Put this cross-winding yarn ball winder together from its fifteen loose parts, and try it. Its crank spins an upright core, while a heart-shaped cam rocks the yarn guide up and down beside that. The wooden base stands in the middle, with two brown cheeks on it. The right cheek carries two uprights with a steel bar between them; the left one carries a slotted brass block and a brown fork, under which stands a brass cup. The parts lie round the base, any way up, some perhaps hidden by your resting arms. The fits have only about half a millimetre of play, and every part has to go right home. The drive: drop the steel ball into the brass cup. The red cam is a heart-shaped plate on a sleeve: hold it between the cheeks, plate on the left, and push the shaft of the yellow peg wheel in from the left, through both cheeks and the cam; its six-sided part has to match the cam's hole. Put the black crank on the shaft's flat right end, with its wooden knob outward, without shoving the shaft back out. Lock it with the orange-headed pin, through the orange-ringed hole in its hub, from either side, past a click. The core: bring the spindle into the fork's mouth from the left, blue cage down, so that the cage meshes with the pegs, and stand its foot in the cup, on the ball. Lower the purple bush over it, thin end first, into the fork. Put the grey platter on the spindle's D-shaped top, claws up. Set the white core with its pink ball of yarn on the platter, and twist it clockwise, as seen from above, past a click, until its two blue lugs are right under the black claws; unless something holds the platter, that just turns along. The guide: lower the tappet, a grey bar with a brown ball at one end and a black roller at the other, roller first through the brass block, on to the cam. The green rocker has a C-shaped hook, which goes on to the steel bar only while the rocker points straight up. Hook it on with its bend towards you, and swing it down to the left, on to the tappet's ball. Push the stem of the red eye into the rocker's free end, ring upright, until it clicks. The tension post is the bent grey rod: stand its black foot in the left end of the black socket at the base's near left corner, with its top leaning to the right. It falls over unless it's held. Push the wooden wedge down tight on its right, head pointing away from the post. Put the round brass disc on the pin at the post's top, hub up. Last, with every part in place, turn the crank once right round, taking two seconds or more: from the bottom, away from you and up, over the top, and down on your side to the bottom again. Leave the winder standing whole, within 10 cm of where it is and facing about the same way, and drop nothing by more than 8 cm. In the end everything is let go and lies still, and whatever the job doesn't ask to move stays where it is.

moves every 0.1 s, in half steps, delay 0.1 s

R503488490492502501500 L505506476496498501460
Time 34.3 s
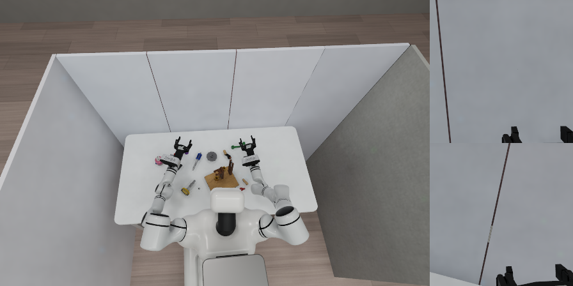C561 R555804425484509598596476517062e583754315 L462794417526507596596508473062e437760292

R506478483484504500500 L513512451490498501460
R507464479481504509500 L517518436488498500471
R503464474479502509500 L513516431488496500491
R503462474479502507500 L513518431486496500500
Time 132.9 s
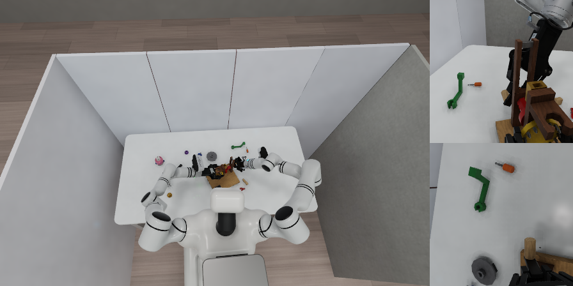C561 R536820387457584533538551423022e606719332 L516819375583551523527501404055e436752312

R496500497
R496500497
R496500497
R496500497
R496500497
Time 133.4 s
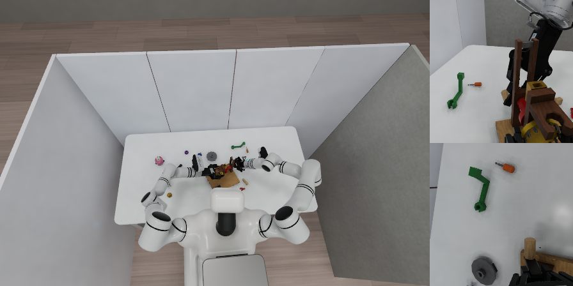C561 R536820387457584533538551423022e606719332 L516819375583551523527501404055e436752312

R496500497
R496500497
R496500499
R496500499
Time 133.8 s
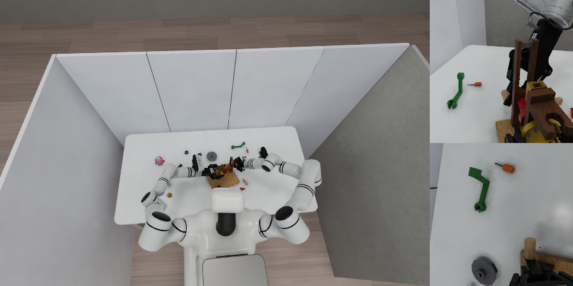C561 R536820387457584534538551423022e606720332 L516819375583551523527501404055e436752312

R496500497
R496500497
R496500499500500500514 L500500500500498500514
R496500499500500500513 L500500500500498500508
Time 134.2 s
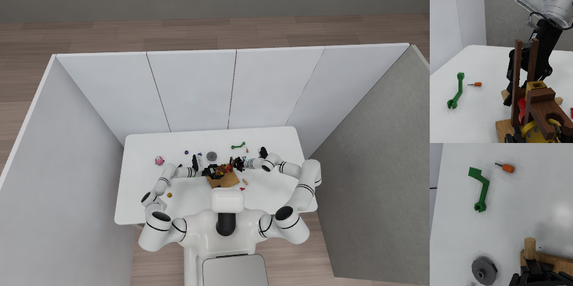C561 R536820387457584534538551422023e606720332 L516819375583551524527501404055e436752312

R496500497500500500511 L500500500500500500507
R505500505 L496502501
R505500505
R505500505
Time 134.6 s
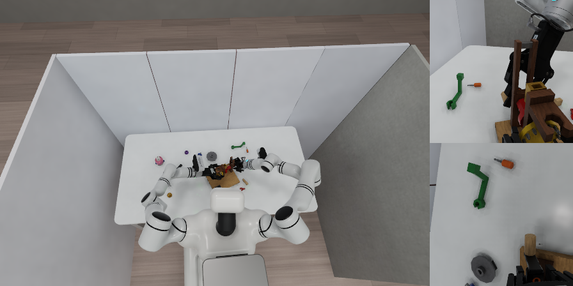C561 R535820386456584533538550422034e606720332 L516819375583551524527500404062e436752312

R505500505
R504500503
hold
hold
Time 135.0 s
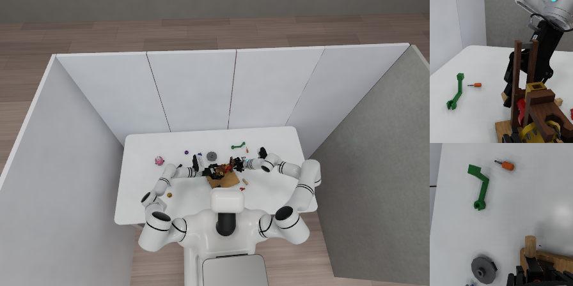C561 R536820387457584533538551422034e606720332 L516819375583551524527500404062e436752311

hold
R508488497 L486494498
R517476492 L474488495
R520468489 L465484489
R519466482 L465480487
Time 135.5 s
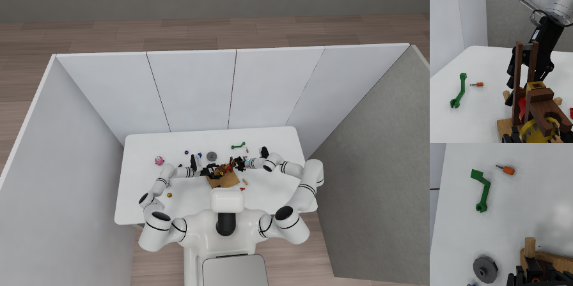C561 R538817386457584534538551423034e608717331 L513817375583551524528500404062e433751310

R524466487504496497500 L457476486
R532470490507492493500 L453474486
R531498506514488488488 L469484490
R531526522519484482488 L491494495
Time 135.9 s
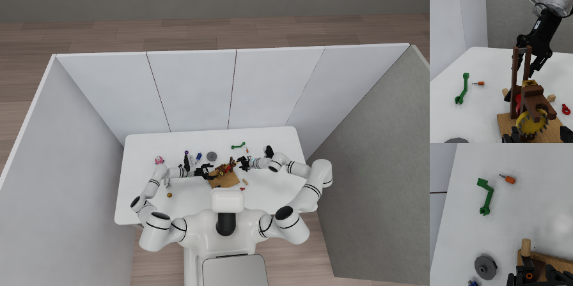C561 R545811386460584538545554429030e613713328 L504812372583551524528501404062e426750306

R527542522519484480493
R531544526521482477500
R527542522519484476500
R527538526521484477500
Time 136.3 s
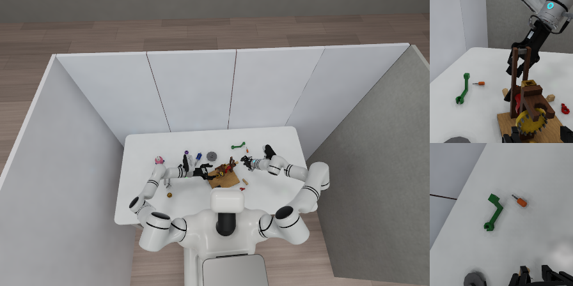C561 R551819392469583546563554445023e612719327 L504811372583551524528501404062e425749306

R525536524521482479500
R525536522519482476500
R524532519519484476500
R520528519519484476500
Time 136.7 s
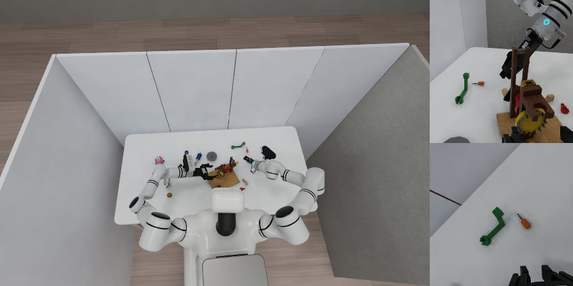C561 R556824398476580555577550461023e610727324 L504812372583551524527501404062e425749306

R520528515518484474500
R517524512517484476500
R507516505510490487500
R508516503510492485500
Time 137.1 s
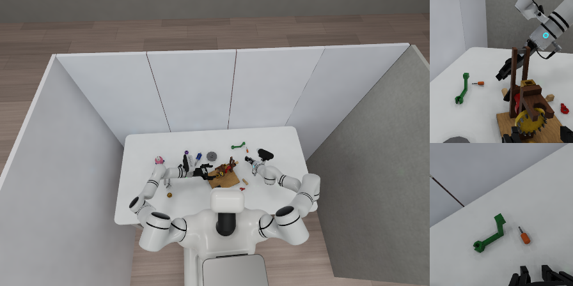C561 R560828402482575563589540477023e608735321 L504812372583551524527501404062e425749306

R507512509515486480500
R504516501508490487500
R506514503510490483500
R501512504515484478500
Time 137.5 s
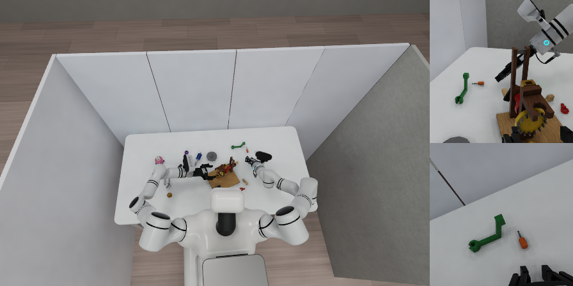C561 R562830404486571569595530488023e606739318 L504812372583551524527501404062e425749306

R498514498510490485500
R502512500510490483500
R502510502515484478500
R500512498513486480500
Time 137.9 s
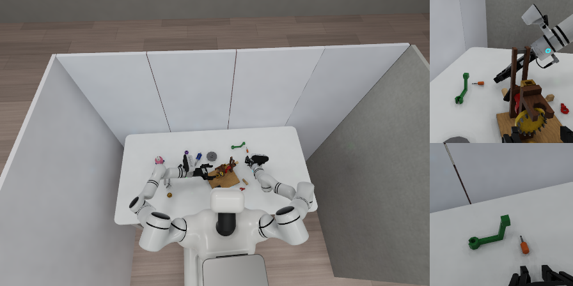C561 R562831405489565575599516501023e603744315 L504812372583551524527501404062e425749306

R501514496508490485500
R499508496503494492500
R499508494
R497506496
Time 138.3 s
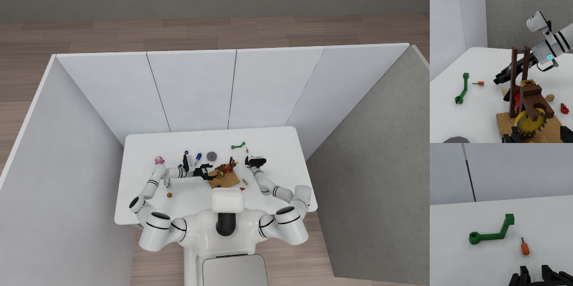C561 R563832405490562578600506508023e601747313 L504812372583551524527501404062e425749306

R497504496
R497504496
R497504496
R496502497
R496502497
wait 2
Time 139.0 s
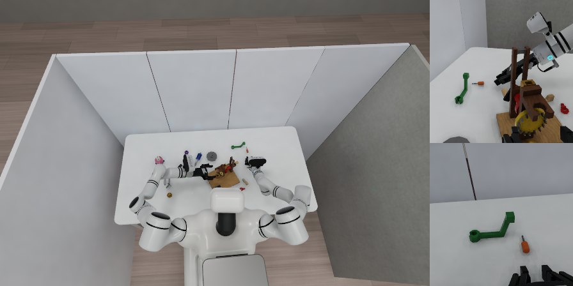C561 R563833405490562578599506508023e601747314 L504812372583551524527501404062e425749306

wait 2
R499492522
R496486542500500498500
R497486536
R500498530
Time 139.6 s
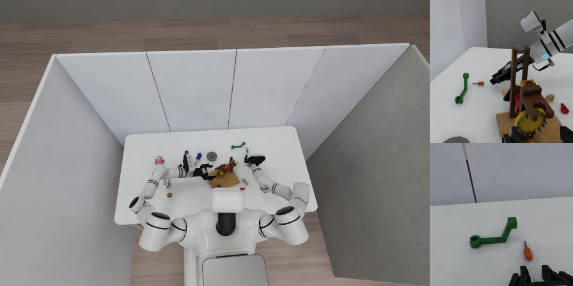C561 R562831410490562578600505508023e599746317 L504812372583551524527501404062e425749306

R498510532
R499508534
R501504522502500498500
R500506518
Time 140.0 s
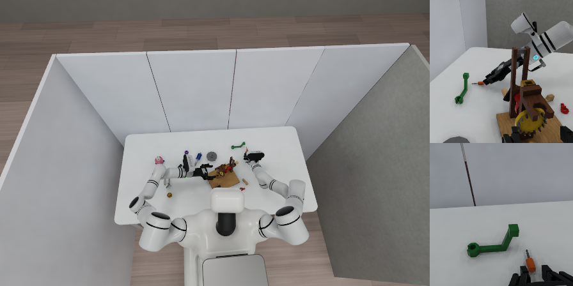C561 R562833414490562578600505509023e596747319 L504812372583551524527501404062e425749306

R498508516
R498508516
R500506514
R498506514
